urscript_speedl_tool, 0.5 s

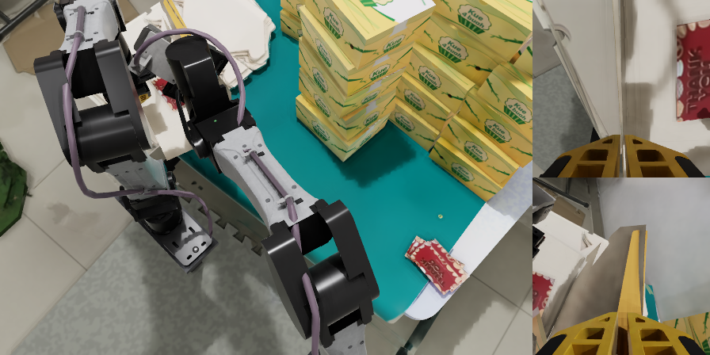R -135 651 512, -29 36 89, 57 -68 46, 5. L -251 784 500, 3 100 1, 89 -3 46, 1. Camera 879, 0 92 39, 100 0 0

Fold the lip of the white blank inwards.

speedl(in_tool([0.002, -0.012, 0.000, 0.01, 0.00, -0.66]), a=5) # right
rq_move(243) # right
speedl(in_tool([0.000, 0.000, 0.000, 0.00, 0.00, 0.00]), a=5) # left
rq_move(255) # left
